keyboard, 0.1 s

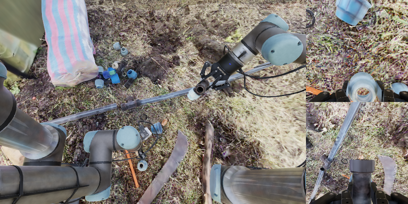R 213 579 339, -55 79 -27, 67 23 -70, 34. L -86 829 114, 0 100 1, 63 1 -77, 53. Camera 872, 0 91 42, 100 0 0

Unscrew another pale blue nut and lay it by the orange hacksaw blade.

R> x34 L> f1 x41
